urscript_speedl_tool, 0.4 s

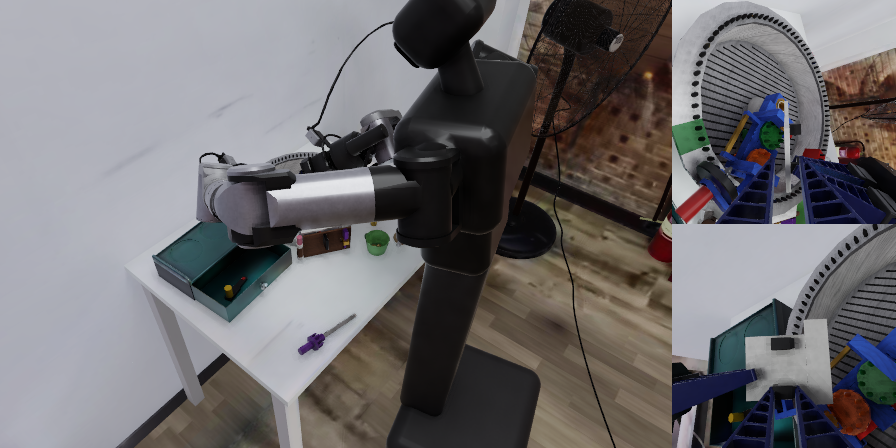R -113 857 1025, -82 56 12, 51 62 59, 18. L -150 847 1014, 33 55 77, 59 -75 29, 23. Camera 1044, 0 70 72, 100 -1 0

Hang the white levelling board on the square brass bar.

speedl(in_tool([0.000, 0.000, 0.000, 0.00, 0.00, 0.00]), a=5) # right
rq_move(255) # right
speedl(in_tool([-0.001, 0.002, 0.018, 0.00, 0.00, 0.00]), a=5) # left
rq_move(202) # left
